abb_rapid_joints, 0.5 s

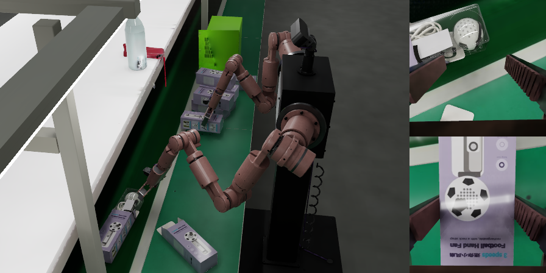R joints -87 102 118 -140 3 119 -6, 370 -345 74, 36 1 -93, -11 -99 -5, 78. L joints -116 -101 113 -103 1 99 -17, 524 229 89, 42 -18 -89, -41 -91 0, 80. Camera 114 1551 1291, 11 -82 -56, -99 -14 0
T_ROB_R: MoveAbsJ [-86.8,102.4,118.4,-140.4,2.9,119.1,-6.3], vmax, fine, tool0;
T_ROB_R: g_MoveTo 77.6;
T_ROB_L: MoveAbsJ [-115.8,-101.4,112.6,-102.8,0.6,99.2,-16.9], vmax, fine, tool0;
T_ROB_L: g_MoveTo 80.1;

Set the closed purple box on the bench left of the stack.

T_ROB_R: MoveAbsJ [-90.7,101.7,121.7,-147.4,0.5,121.9,-2.9], vmax, fine, tool0;
T_ROB_R: g_MoveTo 73.0;
T_ROB_L: g_MoveTo 81.4;
